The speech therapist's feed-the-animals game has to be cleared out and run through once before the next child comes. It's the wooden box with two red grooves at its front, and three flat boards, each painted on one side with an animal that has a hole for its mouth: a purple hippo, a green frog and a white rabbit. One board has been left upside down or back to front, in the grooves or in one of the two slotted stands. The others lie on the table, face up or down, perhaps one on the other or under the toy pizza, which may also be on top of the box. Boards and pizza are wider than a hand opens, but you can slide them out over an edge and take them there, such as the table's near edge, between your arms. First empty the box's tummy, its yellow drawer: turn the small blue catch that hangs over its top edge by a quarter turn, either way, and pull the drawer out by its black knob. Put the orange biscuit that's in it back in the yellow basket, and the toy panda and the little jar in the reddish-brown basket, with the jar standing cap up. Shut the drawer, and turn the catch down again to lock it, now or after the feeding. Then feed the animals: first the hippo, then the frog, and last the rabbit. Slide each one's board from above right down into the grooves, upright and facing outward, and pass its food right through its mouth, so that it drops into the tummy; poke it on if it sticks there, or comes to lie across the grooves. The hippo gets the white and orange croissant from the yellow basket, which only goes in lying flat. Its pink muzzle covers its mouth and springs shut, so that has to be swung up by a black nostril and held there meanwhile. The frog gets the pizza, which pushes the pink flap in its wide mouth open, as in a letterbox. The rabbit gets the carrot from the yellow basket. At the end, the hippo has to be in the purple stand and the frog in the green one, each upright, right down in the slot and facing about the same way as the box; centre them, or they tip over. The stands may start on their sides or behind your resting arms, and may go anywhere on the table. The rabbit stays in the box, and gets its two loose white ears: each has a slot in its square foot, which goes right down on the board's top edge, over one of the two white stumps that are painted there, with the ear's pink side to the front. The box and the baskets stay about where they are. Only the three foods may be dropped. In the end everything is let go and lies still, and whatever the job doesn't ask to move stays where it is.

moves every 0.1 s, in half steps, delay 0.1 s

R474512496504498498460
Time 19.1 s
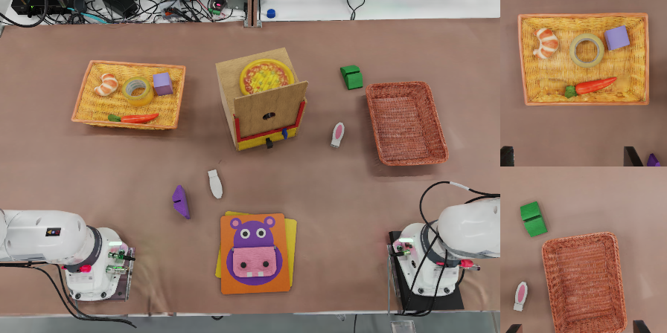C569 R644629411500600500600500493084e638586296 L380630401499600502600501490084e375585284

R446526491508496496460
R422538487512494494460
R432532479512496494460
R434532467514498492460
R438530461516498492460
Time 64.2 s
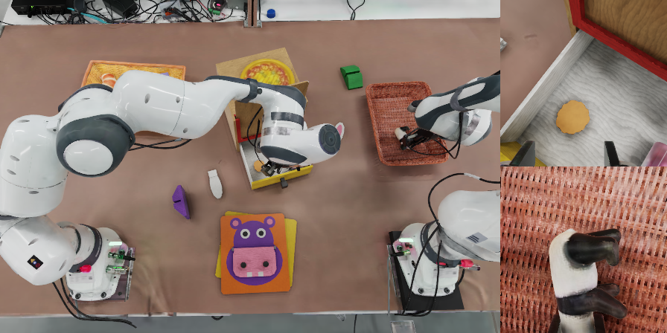C569 R644752363487599496596514526025e644590305 L514732342465591522562505578056e427621316

R502496498
R502496498
R502496498
R502496498502500500514 L488522506
R502496498502500500513 L478546512
R500496498502500500513 L470570518
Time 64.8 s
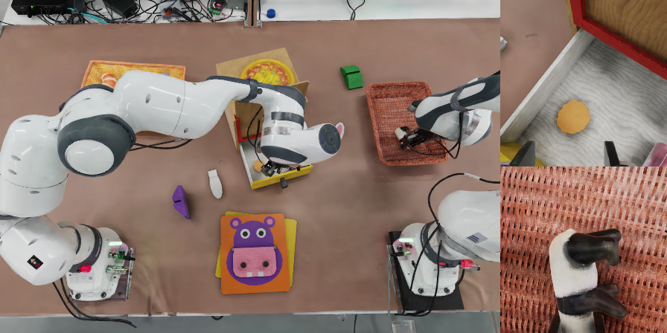C569 R644752363487599496596514526030e644590305 L514734342464591521561506579056e428623317

R500498496500500500508 L466586520
R502474496 L470586520
R506454496 L472572518502504496500
R508440496 L478556516504504494500e494500506
R506446494 L486534512504506494500e494490500
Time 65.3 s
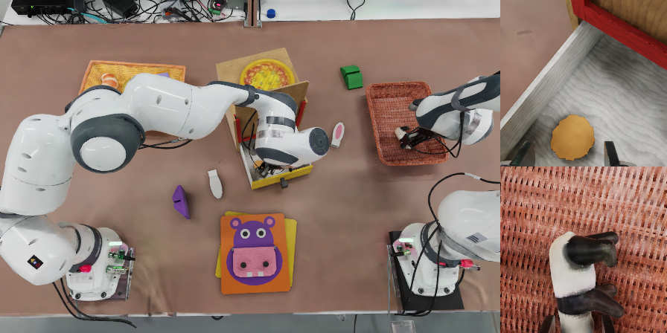C569 R645750364487599497596513526038e643589304 L509747345462591519560508580056e428626319

R504448492 L488520510504506494500
R502456488 L490512506504506496500
R502464486 L492508502504506496500
R502468486 L492508502504506496500
R502472486 L492510502504506496500
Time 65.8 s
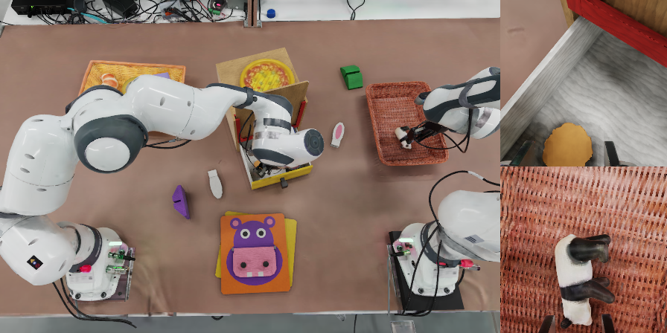C569 R646741365488599497596512526038e640586295 L507751346463591519560507580056e429627319

R500472488 L492510504504506496500
R500474488 L492512504504506496500
R500472488 L492512504504506496500
R500478488 L494510504504506494500e496484490
R500484488 L496508502502506494500e496484490
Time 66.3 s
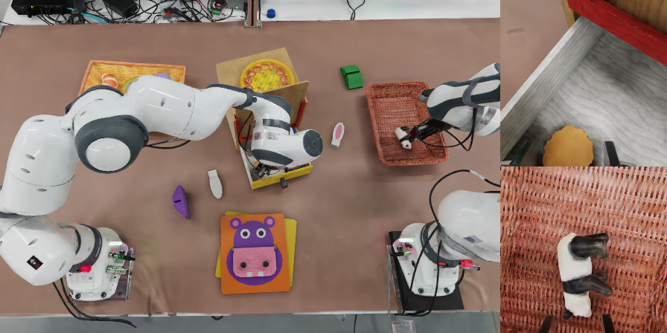C569 R646738365488599497596512526038e638585291 L507752347463591520560507580056e429627319

R498488488 L496506502502506496500
R498492488 L492500498
R498494492 L492496496
R498494496 L492496498
R498496498 L490492500
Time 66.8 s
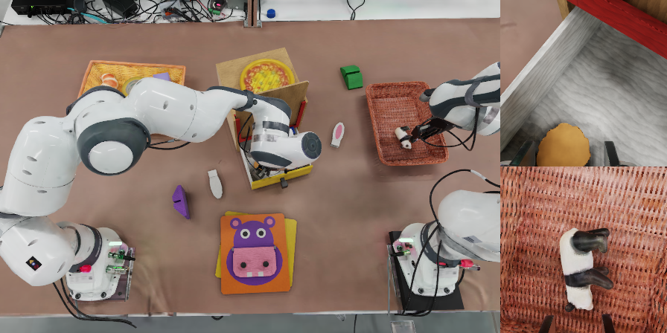C569 R646737364487599496596513526038e637585289 L507754347464591521561506579056e429627319

L490490502
L494490502
L496494500
hold
hold
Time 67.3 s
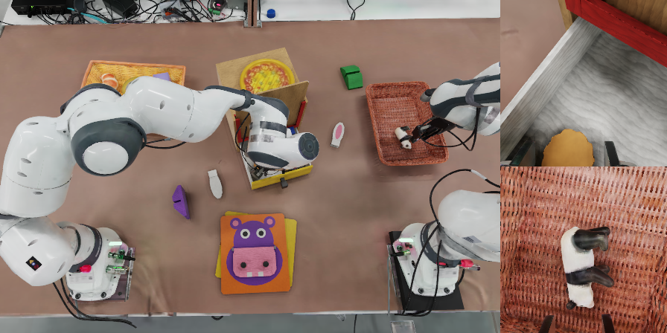C569 R646736363487599496596514526038e637585289 L506752347465591522562505578056e428625318

L502506500
L502504500
L502504500
L504504500
L504504500
L504504498
L504504498
L504504498500498500460
L504504498500498500460
L504504498500498500460
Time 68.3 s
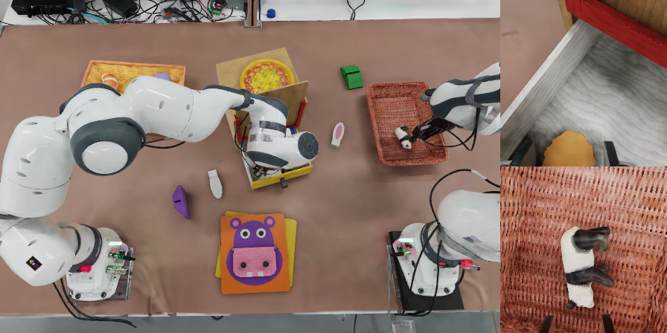C569 R646736363487599496596514526038e637585289 L506752347465591522562505578041e428625318

L504504498500498500460
L504504498500498500460
L504504498500498500460
L504504498500498500460
L504504498
L504504498
L504504498
L502504500
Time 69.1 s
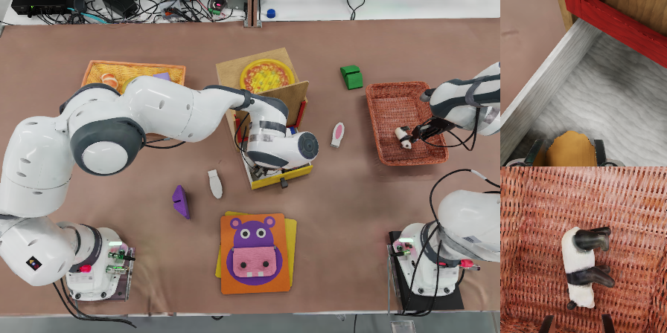C569 R646736363487599496596514526038e637585289 L506752347465591522562505578040e428625318

L502504500
hold
hold
hold
hold
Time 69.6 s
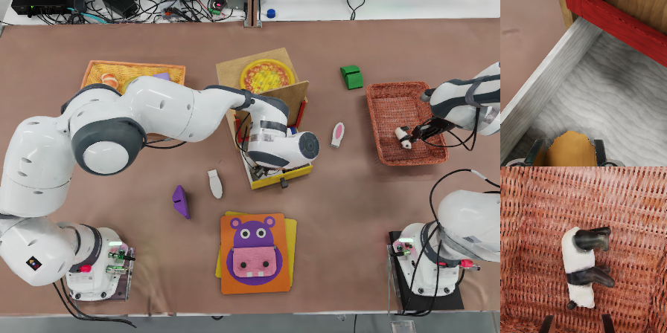C569 R646736363487599496596514526038e636585288 L506752347465591521561505579040e429625318

hold
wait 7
R474466510504502494523 L512472492
R450428519508502488523 L524440484
R424394527512504482523 L530406478
R408368527514504476511 L526380480
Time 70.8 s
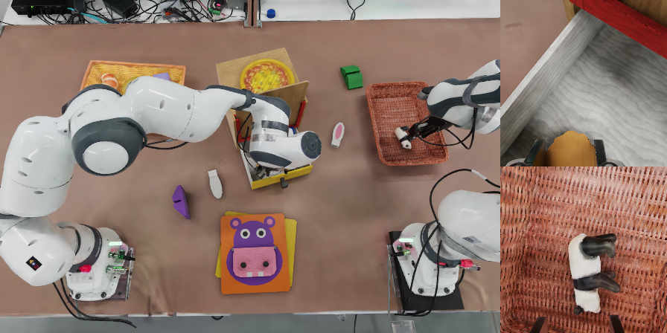C569 R642734366488599497596512526056e634585286 L509750345466592520561506579039e428625318

R402360519516504472500 L492362484504500502490
R404364513516504470500 L456350487
R404378509518504468500 L406356493506500504490
R442416503514504476500 L404390501506502504490e423386447
R440424505514504474500 L370404502506500506490e407376437
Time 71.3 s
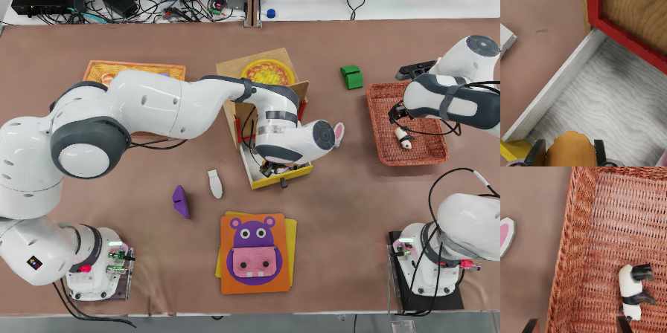C569 R618711371502600509597496524061e621586264 L509729340466593517557506582039e424616313

R446440505514504476500 L364420502506500506490
R436446507514504476500 L364426502506500504490
R428450507516504476500 L366426504508500500490
R450458503512504480500 L392438505508502500490
R450462499514504480500 L392438503508502500490
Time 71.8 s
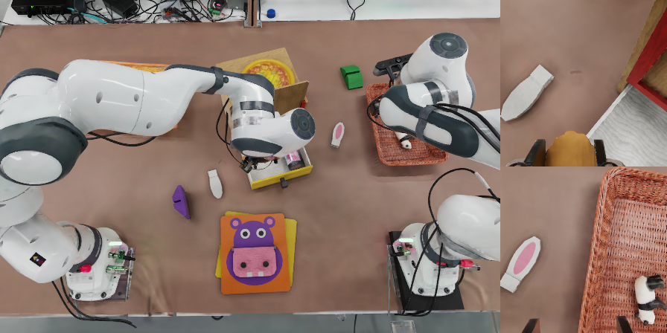C569 R603704372511598516596486522061e616589255 L493719340463592515553507584039e412602307

R448464499516504480500 L390440501506502500490
R438466497518506480500 L382438499506500500490
R452468499516504482500 L398446503506502500490
R450470497518504482500 L394444505508500498490
R448472495520504480500 L390442505508500498490
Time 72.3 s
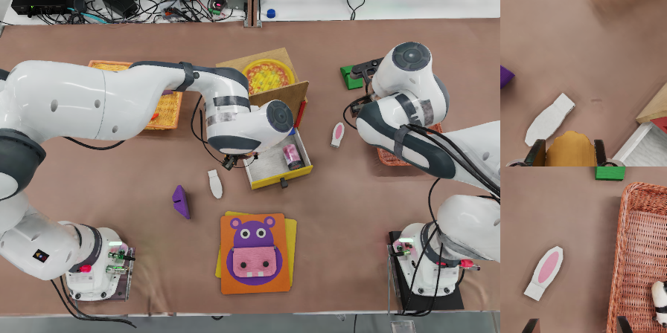C569 R591703370516596522596479520061e613591252 L481713339462592514551508586039e404594299

R438474495522506480500e478518470 L380440503508498498490
R454474499520504482500e482516474 L394446505508500500490
R454478499520504484500 L390446507510500500490
R450482499522504484500 L388446507508498500490
R440486497524506484500 L380446507508496498490
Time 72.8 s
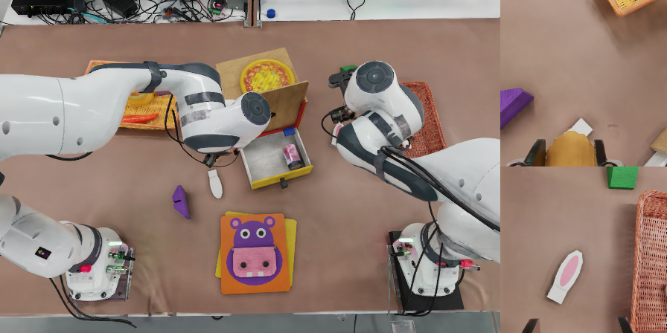C569 R577704366522593529595472516061e609593248 L467706338461591512548509587039e394588286

R454482501524504486500 L394454511508498498490
R454486501524504486500 L390454513510496498490
R452490501526504486500 L386454511508496498490
R442496499528504486500 L376452508508494498490
R454492505526504486500 L394458509508496498490
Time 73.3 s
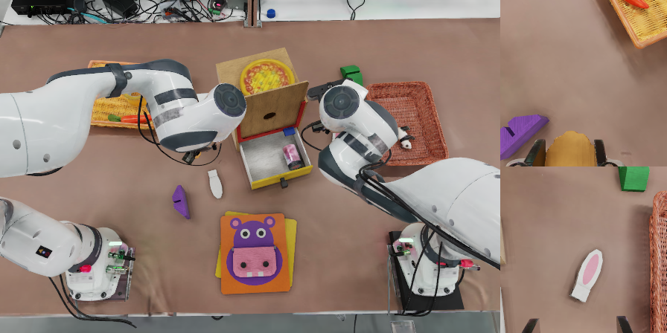C569 R564708360526590536594468512061e604597246 L453700338460591511544509589039e387585275

R454496505528502488500 L388460509508494498490
R452500503528502488500 L384462509508492498490
R442508499530502490500 L372462510506490498490
R452500507528502490500 L390468507506494498490
R450504507528502492500 L386470509504492498490
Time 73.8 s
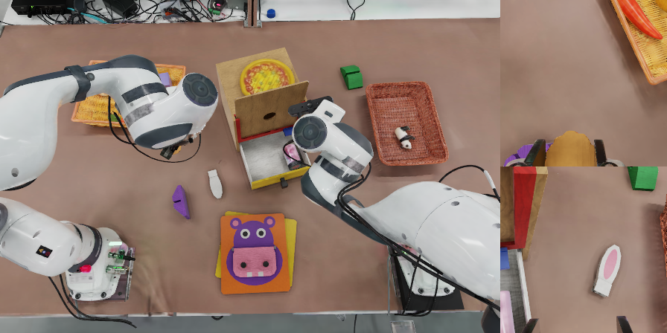C569 R554714354530586542593464508061e598602242 L439696341460591510538507592039e381584265

R446508505528502492500 L384472509504492498490
R436516499530502494500 L374474512504490498490
R446508505526500494500 L392476507504492498490
R446512503526500494500 L392482511504490498490
R442516501526502496500 L390486515504490498490
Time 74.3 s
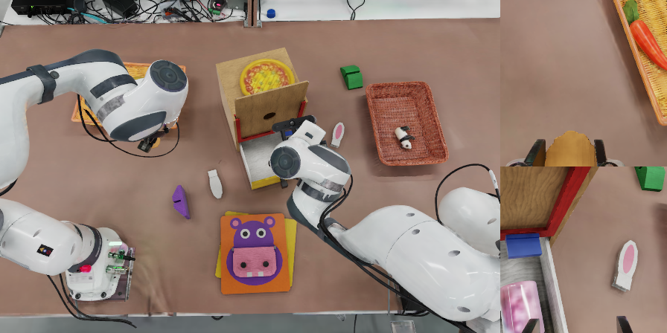C569 R545721349533581549592460505061e591609238 L424694344459591507532507594039e377585258

R432526495528502498500 L382490523504490498490
R442516499524502498500 L398490519506492498490
R442520497524502498500 L398494527508494498490
R438524495524502498500 L398500535508494498490
R430532489524504500500 L391506543508494500490
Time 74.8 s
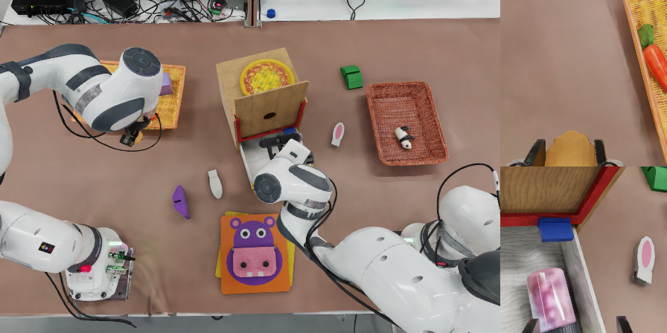C569 R538729344534577554591459502061e586617234 L412695348459591502524509597039e375585256

R440522495522504500500 L408504535508496500490e496508464
R456504507520502500500 L412510537508496500490e502504478
R470488518516502500500 L413518543508496500490
R478478520512502500500 L407524551506494500490
R480476518510502502500 L423522541
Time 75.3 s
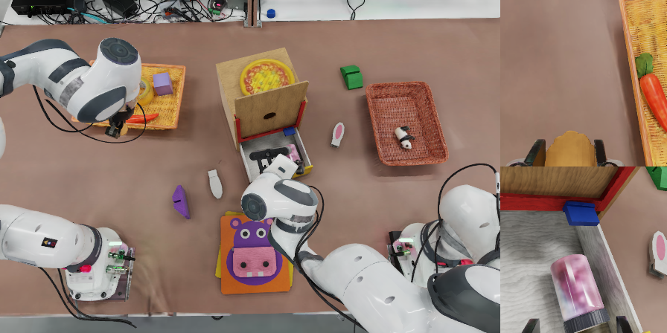C569 R532735341535573559591458498061e582626230 L399697356459591501517506598039e376585258

R480476514508502502500 L425530545502496500490
R480476514508502504500 L427536551502496500490
R482478512508500502500 L425542559502496500490
R488482512508500502500 L437532549
R496488508506500500500 L437532553502496500490
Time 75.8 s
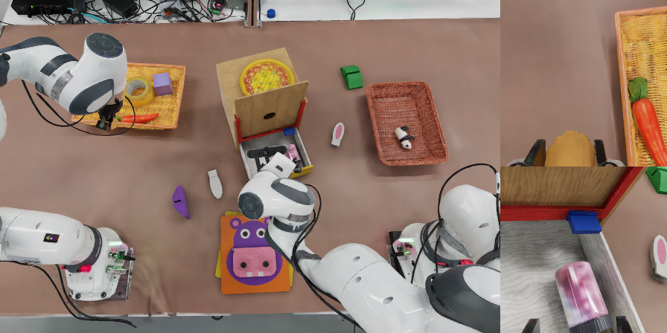C569 R529733343534572560591459497061e581627230 L387705365460591499511506599039e378584267

R500494504 L437532559502496502490
R504496500 L433536569504494502490
R502498498 L443528555
R502498496 L443532557504494502490
R502498496 L441534561504494502490
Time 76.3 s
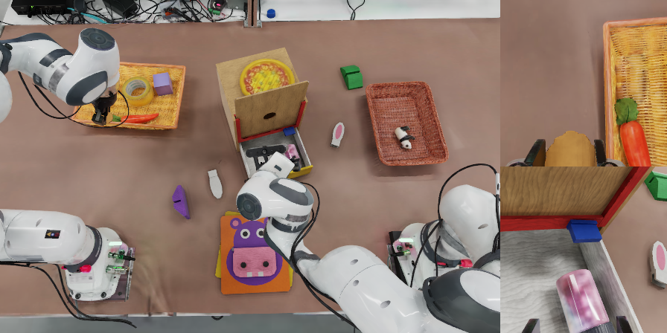C569 R529733344535570562591459496061e581628229 L379712374460591497508507599039e378584279

R504500498 L435538569504494502490
R504500498 L445530555504496502490
R504502498 L443534559504494502490
R504502498 L441536561504494502490
R504502498 L437538569504494502490
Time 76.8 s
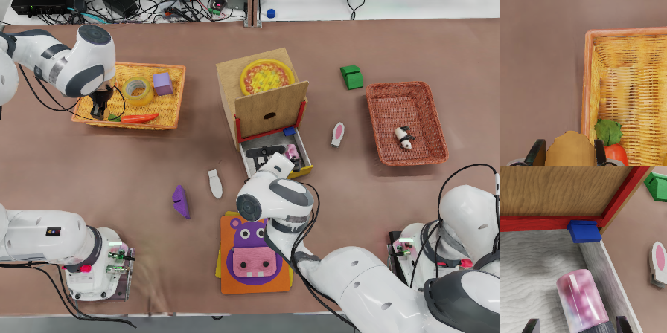C569 R529732343535570562591459496061e581628229 L372719383460591495504507600039e377586292

R504502498 L445528557504496502490
R504502498 L443532559504496502490
R504502498 L443534561506496504490
L437538569506496504490
L445528555506496504490
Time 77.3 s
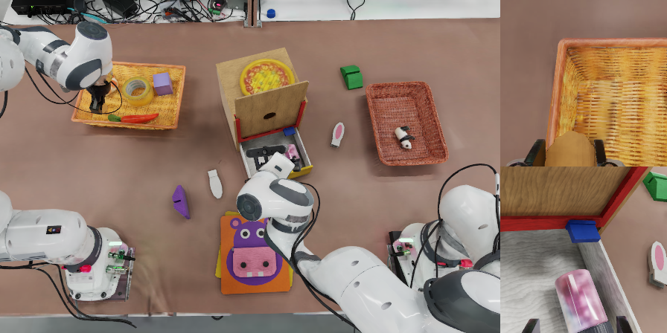C569 R530732344535570562591459495061e581628229 L363728394460591494500507600039e374591306

L445532557504496502490
L445536561504496502490
L439542567506496504490
L447530555506498504490
L457538541506500504490
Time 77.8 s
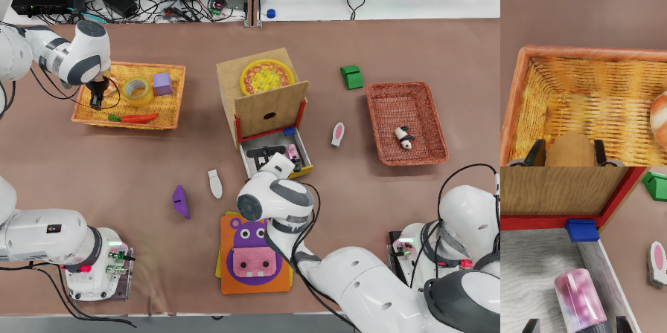C569 R530732343535570562591459496061e581628229 L357737402461592492497507600039e372597317

L468540530506500504490
L472536522506502504490
L474526518506502504490
L476518514506502504490
L476510512506502504490
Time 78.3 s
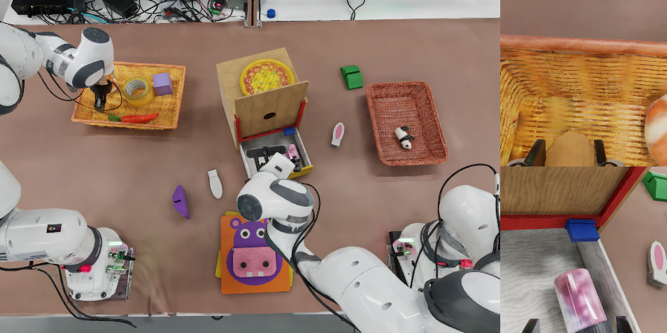C569 R530732343535570562591459496061e581628229 L355748406461592491495508600039e371604326

L478506512506502504490
L478502510506502504490
L478500510506502504490
L478498510506504504490
L480498512506504504490
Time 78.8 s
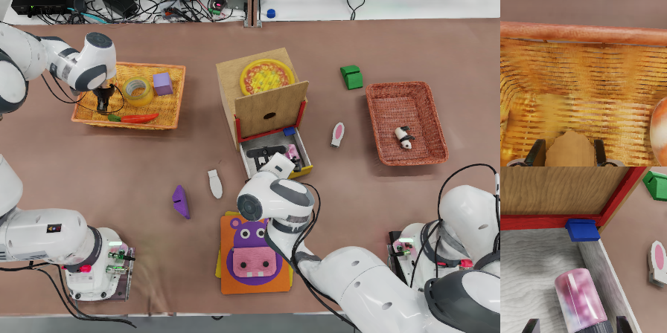C569 R530732343535571562591459496061e581628229 L355752406461592491495508600039e371606328

L480496512506504504490
L480496510506502504490
L480496508506502504490
L480496508506502504490
L480496508504504504490
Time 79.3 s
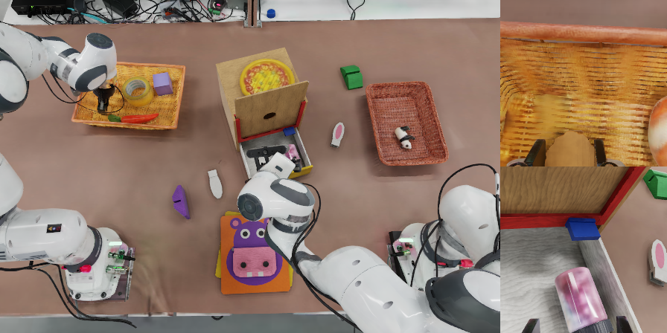C569 R530732343535571561591459496061e582628229 L354753406461592491495507600039e371607329

L480496508504504504490
L480496508504504504490
L484496506
L490496502
L496496498
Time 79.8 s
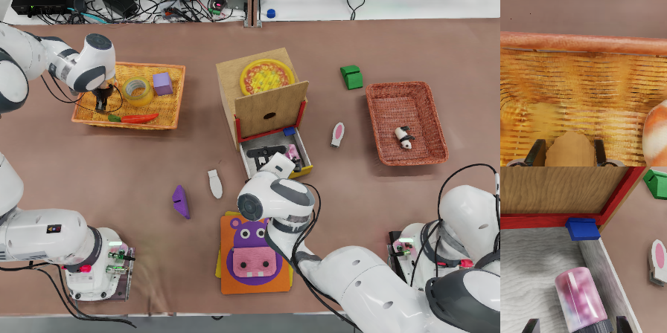C569 R530732343535571561591459496061e582628229 L352753407459591493496506600039e371607329

L500496496
L502496496
L502496496
L502496496
L502496496
L502496496
L502496496
L502496496
L502496496
R508518516 L500496496500500500514
R516536532 L500496496500500500513
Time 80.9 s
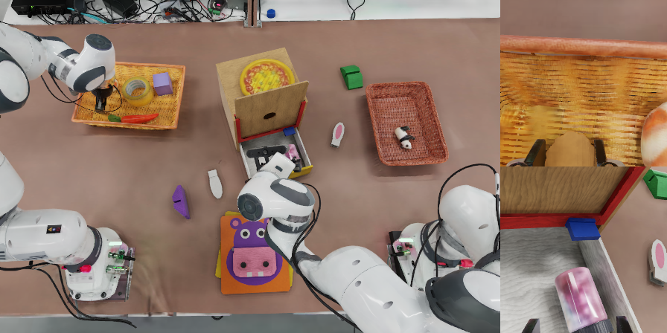C569 R530732343534571561591459496061e581628230 L352753407459591494496505600039e371607329

R523552544 L500496496500500500513
R527564552 L500496496500500500510
R527562554 L510474500
R521556550 L518454504
R517546544 L522442504
